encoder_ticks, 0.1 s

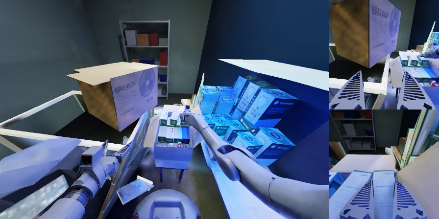R joints -20 -6 -21 -66 30 -34 -28, 804 -174 108, 82 -9 -57, -11 -99 0, 64. L joints 128 -3 -8 -164 -4 16 -6, 350 259 286, 94 0 -35, -1 -100 -2, 119. Base. Camera 51 25 716, 81 0 -58, 0 -100 0
1820,1984,1810,1301,2394,1660,1732,64,3504,2014,1954,180,1998,2234,1983,119,0,0,2048

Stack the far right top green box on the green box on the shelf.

1815,1969,1821,1225,2411,1593,1721,61,3504,2014,1954,180,1998,2234,1983,119,0,0,2048
